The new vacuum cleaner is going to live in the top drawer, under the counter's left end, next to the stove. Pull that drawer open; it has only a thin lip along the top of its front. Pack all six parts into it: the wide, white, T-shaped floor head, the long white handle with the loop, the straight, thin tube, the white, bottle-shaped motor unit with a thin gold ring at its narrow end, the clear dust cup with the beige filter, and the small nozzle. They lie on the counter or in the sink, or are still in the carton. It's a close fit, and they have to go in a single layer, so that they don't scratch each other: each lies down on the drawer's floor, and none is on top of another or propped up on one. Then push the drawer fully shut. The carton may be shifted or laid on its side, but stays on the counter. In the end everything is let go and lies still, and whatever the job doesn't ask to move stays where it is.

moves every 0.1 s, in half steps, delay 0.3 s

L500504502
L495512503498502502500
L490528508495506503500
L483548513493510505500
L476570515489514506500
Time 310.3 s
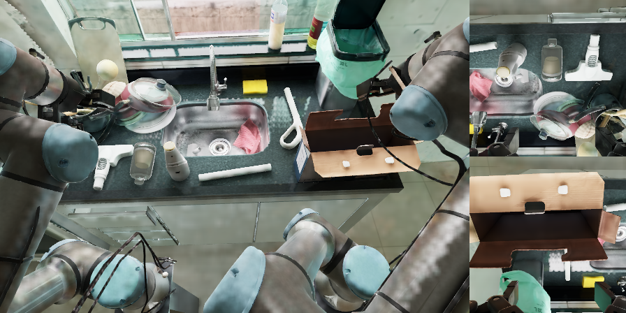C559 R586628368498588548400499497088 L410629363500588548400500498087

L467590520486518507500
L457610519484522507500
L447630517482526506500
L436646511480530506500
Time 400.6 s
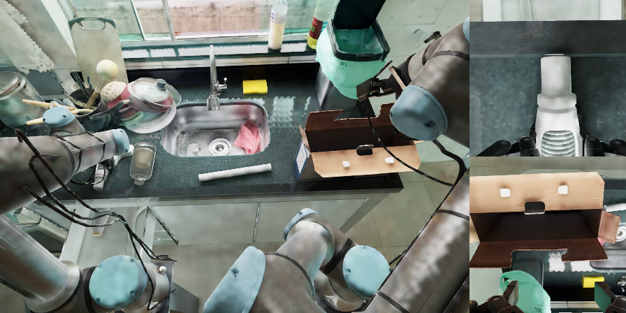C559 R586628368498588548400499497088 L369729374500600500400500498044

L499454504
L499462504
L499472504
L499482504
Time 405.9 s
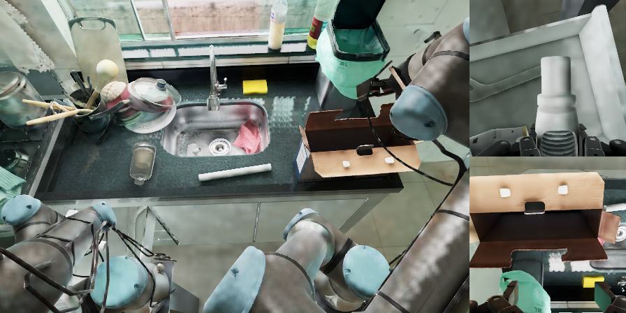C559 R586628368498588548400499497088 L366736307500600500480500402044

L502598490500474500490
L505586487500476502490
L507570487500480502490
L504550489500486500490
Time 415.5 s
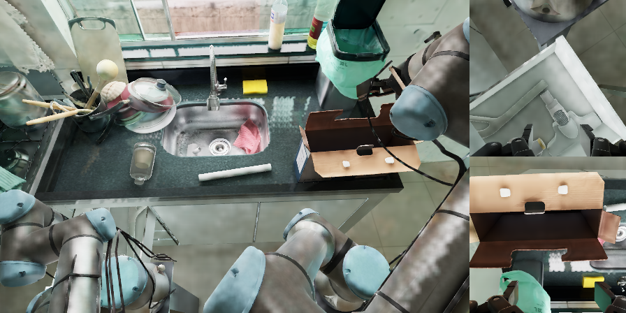C559 R586628368498588548400499497088 L377715301500600500446500416057

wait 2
L500498508500504500500
L506492530500516500500
L513484562500536500500
L527474604500562500500
L548466647500586500500
L575462686500610500500
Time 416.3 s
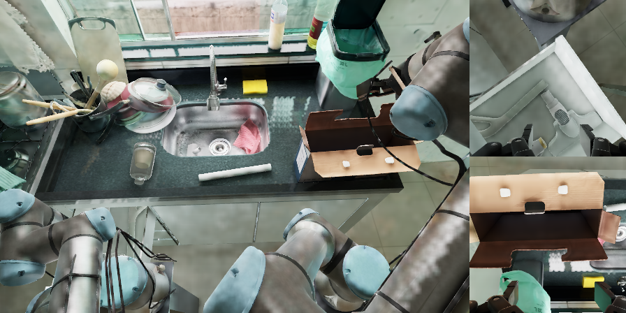C559 R586628368498588548400499497088 L378714302500600500444500417057

L612460721500630500500
L597470676500606500500
L633474690500618500500
L676478698500628500500
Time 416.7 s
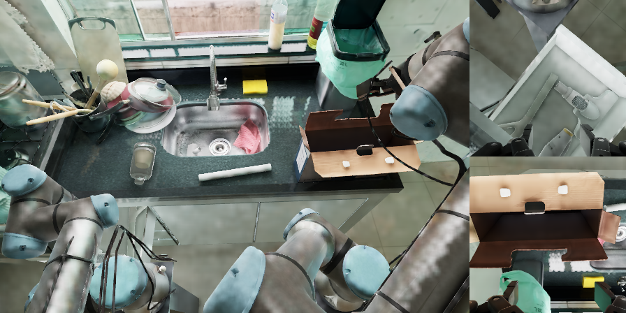C559 R586628368498588548400499497088 L382711317500600500420500439057

L650486657500604500500
L697490667500620500500
L743498663500632500500
L704502628502606500500
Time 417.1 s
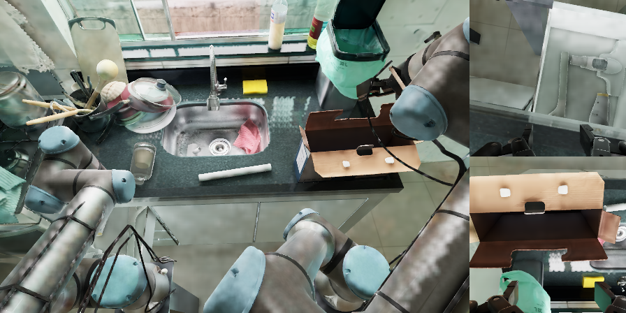C559 R586628368498588548400499497088 L397707341500600500401500485057

L748510621502620500500
L689510582500588500500
L732518574500602500500
L768526558500612500500
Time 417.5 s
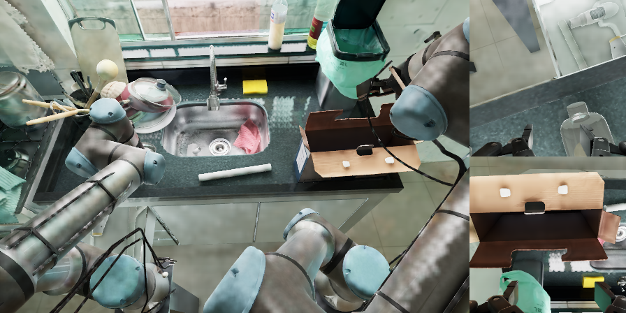C559 R586628368498588548400499497088 L421706360500600500406500534057

L722522542500592500500
L748530525500598500500
L751534505500598500500
L750538488500596500500
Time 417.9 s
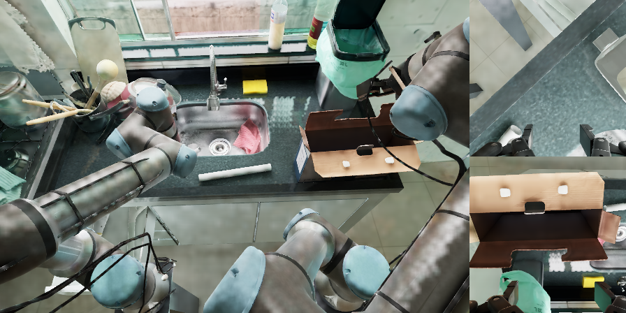C559 R586628368498588548400499497088 L448708370500600500428500570057

L728536477500586500500
L677530475500566500500
L619522479500544500500
L568514486500526500500
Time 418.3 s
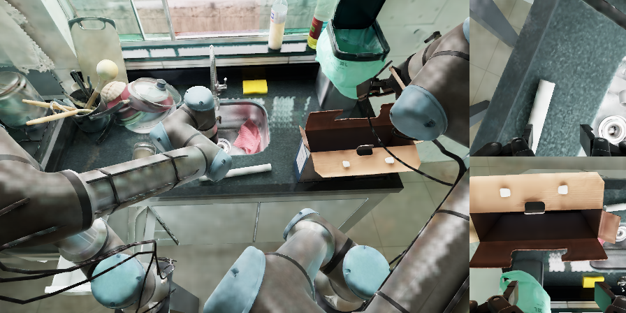C559 R586628368498588548400499497088 L478711372500600500461500592057

L537508492500514500500
L517504496500506500500
L509502498
L505502497
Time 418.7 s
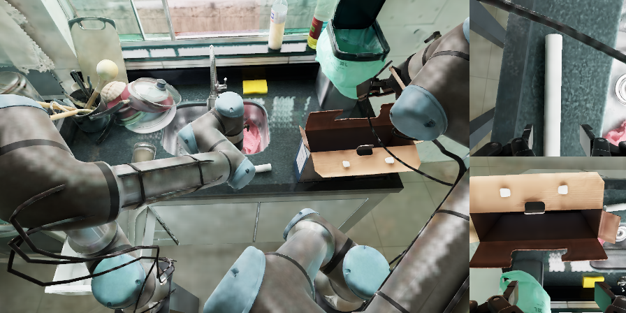C559 R586628368498588548400499497088 L494714370500600500482500598057

hold
hold
hold
hold
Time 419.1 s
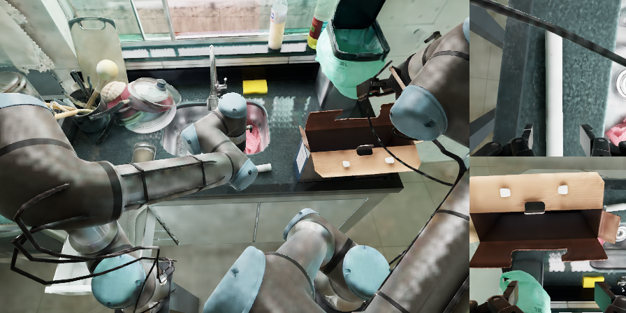C559 R586628368498588548400499497088 L496714369500600500484500599057

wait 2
L500512500
L503524503
L505534503
L505532503
L506536501
L504540501
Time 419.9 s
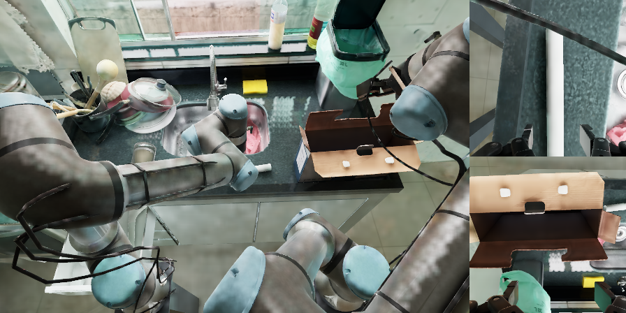C559 R586628368498588548400499497088 L496715369500600500484500599057

L504544501
L504542501
L504540501
L502538500
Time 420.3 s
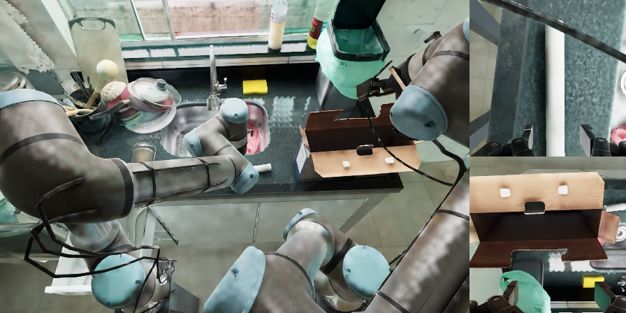C559 R586628368498588548400499497088 L497720369500600500484500599057

L502532500
L502528500
L502524500
L500520500
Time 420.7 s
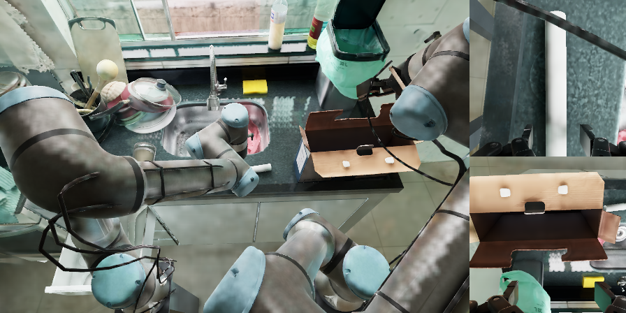C559 R586628368498588548400499497088 L497725369500600500484500599057

L500520500
L500514500
L500510500
L500506500
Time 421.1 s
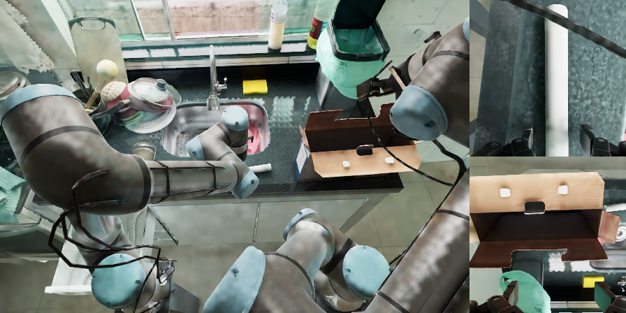C559 R586628368498588548400499497088 L497728369500600500484500599057

hold
L500502500500500500460
L502500500500500500460
L502500500500500500460
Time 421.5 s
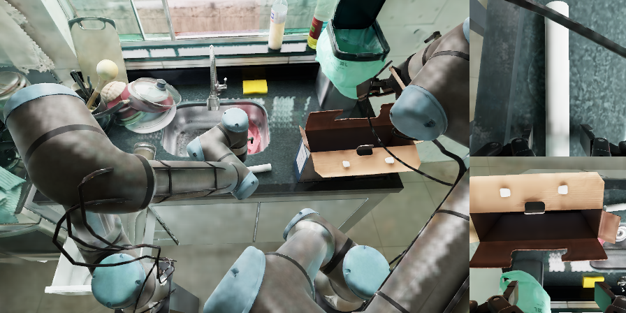C559 R586628368498588548400499497088 L497729369500600500484500599057

hold
L502498500500500500460
L500498500500500500471
L500498500500500500473
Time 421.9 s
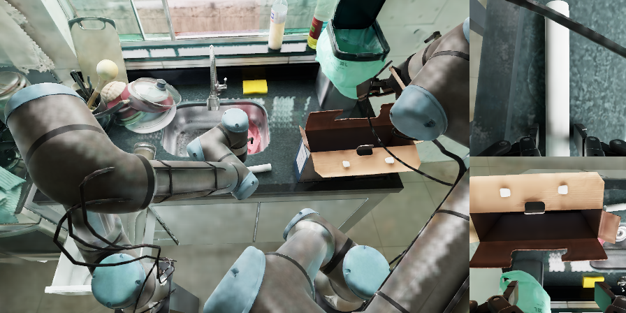C559 R586628368498588548400499497088 L497729369500600500484500599037

L500498500500500500473
L500498500500500500473
hold
hold
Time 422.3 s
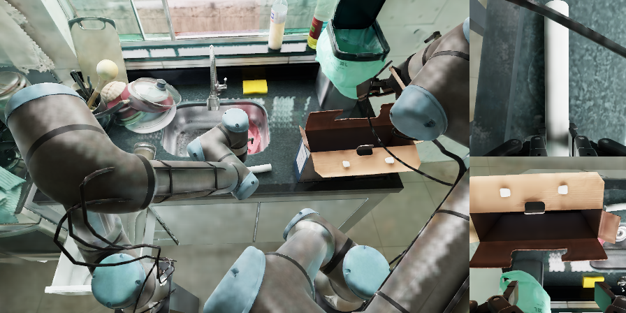C559 R586628368498588548400499497088 L497729369500600500484500599026

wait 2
L500494500
L500488500
L500482500
L500476500
L500470500
L500462500
L500460500
L500468500
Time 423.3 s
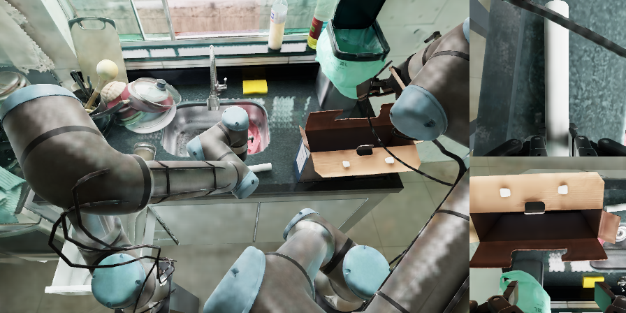C559 R586628368498588548400499497088 L497727369500600500484500599026

L500478500
L500488500
L500494500
hold
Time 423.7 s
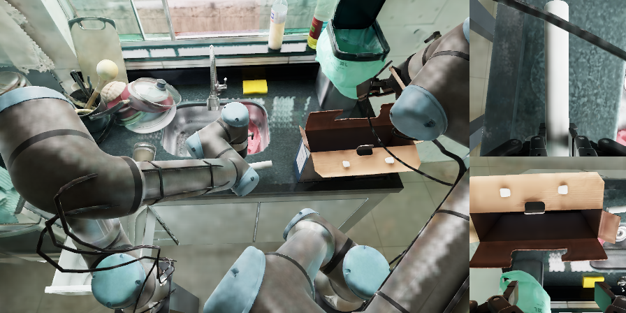C559 R586628368498588548400499497088 L497723369500600500484500599026

hold
hold
hold
hold
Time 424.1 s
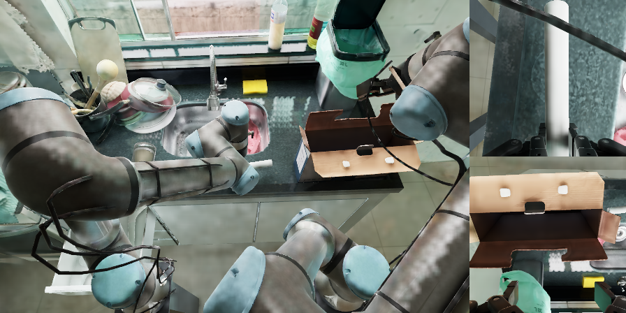C559 R586628368498588548400499497088 L497721369500600500484500599026

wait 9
L483490502
L442460504
L381422503500496500490
L315384495500492500490
L259360477500488500490
L299384475500490500490
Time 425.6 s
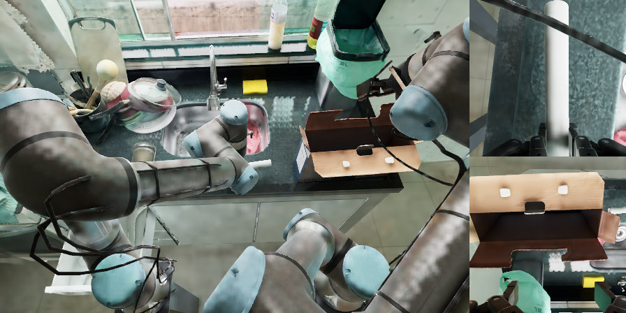C559 R586628368498588548400499497088 L495720369500600500484500599026

L283386453500490500490
L285396435502490500490
L293408425502490500490
L327426428502492500490
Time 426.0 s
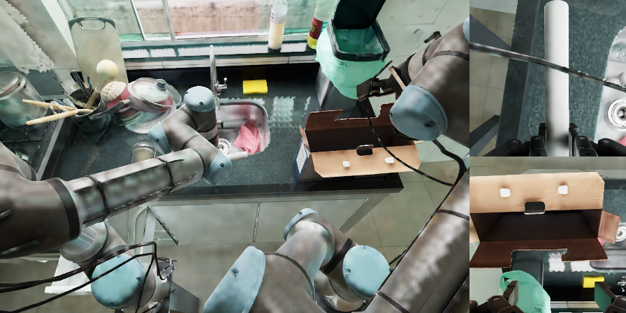C559 R586628368498588548400499497088 L472706368500600499481501598026

L381452446
L428472466
L461486481
L481492492
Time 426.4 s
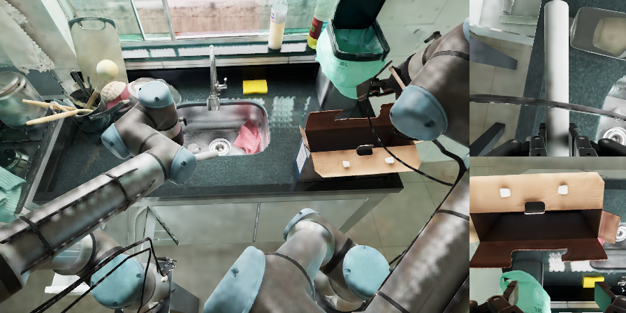C559 R586628368498588548400499497088 L448695360500600500477500597026

L491496496
L494498499
hold
hold
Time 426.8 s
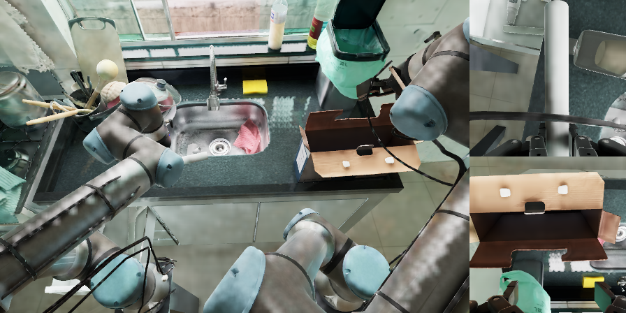C559 R586628368498588548400499497088 L442692357500600500476500597026

hold
hold
hold
L492502500
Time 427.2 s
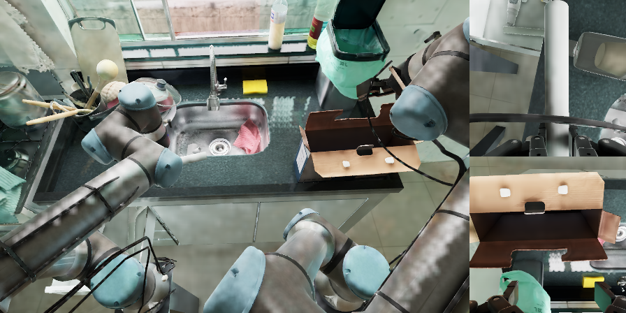C559 R586628368498588548400499497088 L441692357500600500476500597026

L465510501500496500490
L425522496500492500490
L375536490500488500490
L329550476500482500490
L289562453500478500490
L261572424500474500490
L310558432500480500490
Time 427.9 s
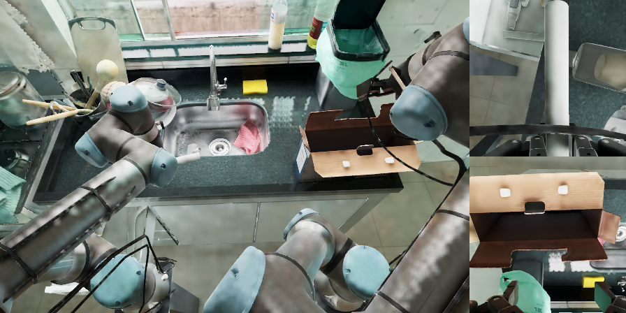C559 R586628368498588548400499497088 L433695357500600500473500596026

L306562405500478500490
L307566379500476500490
L300572346500474498490
L344558370500478498490
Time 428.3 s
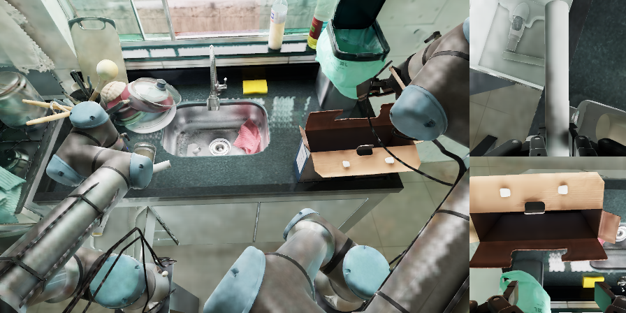C559 R586628368498588548400499497088 L407702350500600500464500593026

L356560352500478498490
L376558342500478500490
L389560331500478500490
L405556332500480500490
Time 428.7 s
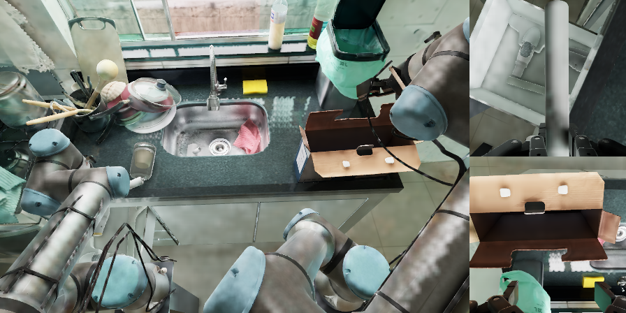C559 R586628368498588548400499497088 L385710335500600500455500589026

L428548349500482500490
L451536385500486500490
L471524424500490500490
L485514456
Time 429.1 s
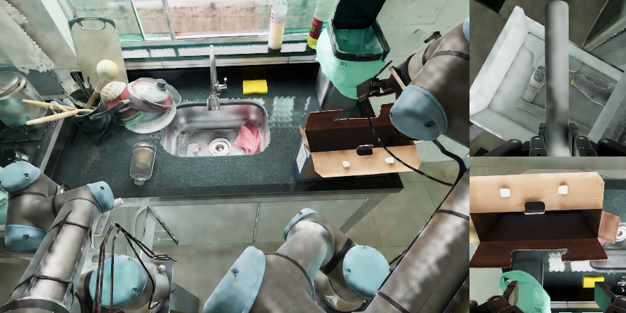C559 R586628368498588548400499497088 L371717316500600500448500585026

L492508478
L496504489
L497502495
hold
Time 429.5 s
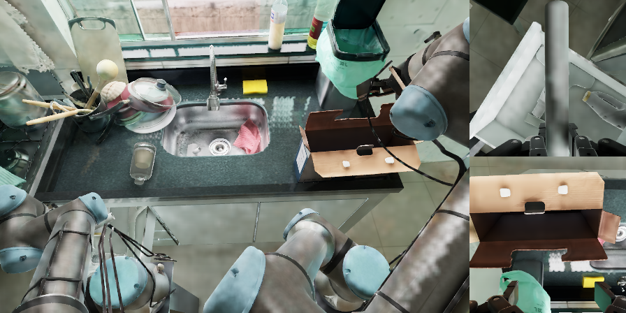C559 R586628368498588548400499497088 L366720305500600500444501583026

hold
hold
hold
hold
